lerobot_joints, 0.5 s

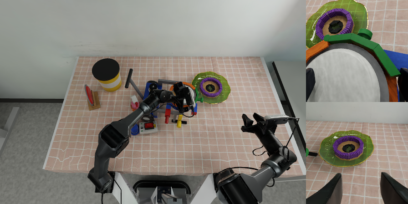R joints -61 61 -33 74 61 -104, 266 -396 225, 90 10 -42, 11 -99 0, 45. L joints -38 117 -101 -36 36 67, 389 -123 176, 31 -67 -67, -95 -19 -25, 101. Camera -42 36 947, 47 2 -88, 1 -100 -2
{"right_j1.pos": -61.3, "right_j2.pos": 61.3, "right_j3.pos": -33.5, "right_j4.pos": 73.9, "right_j5.pos": 61.0, "right_j6.pos": -104.0, "right_grip.pos": 44, "left_j1.pos": -38.3, "left_j2.pos": 116.7, "left_j3.pos": -100.9, "left_j4.pos": -35.9, "left_j5.pos": 36.1, "left_j6.pos": 67.5, "left_grip.pos": 100}

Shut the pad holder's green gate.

{"right_j1.pos": -61.3, "right_j2.pos": 61.3, "right_j3.pos": -33.5, "right_j4.pos": 73.9, "right_j5.pos": 61.0, "right_j6.pos": -104.0, "right_grip.pos": 45, "left_j1.pos": -37.9, "left_j2.pos": 117.0, "left_j3.pos": -101.6, "left_j4.pos": -36.1, "left_j5.pos": 36.8, "left_j6.pos": 67.8, "left_grip.pos": 100}
